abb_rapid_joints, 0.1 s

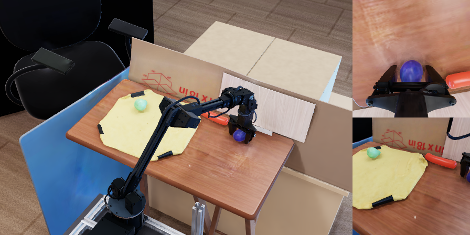R joints -20 35 -22 0 75 -7, 404 -150 18, -1 1 -100, 23 97 0, 50. Camera -566 -474 987, 65 37 -67, 50 -87 0
MoveAbsJ [-19.9,35.3,-22.1,0.4,74.5,-7.1], vmax, fine, tool0;
g_MoveTo 49.9;

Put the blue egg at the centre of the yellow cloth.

MoveAbsJ [-19.8,35.2,-21.5,0.5,74.0,-7.0], vmax, fine, tool0;
g_MoveTo 37.3;
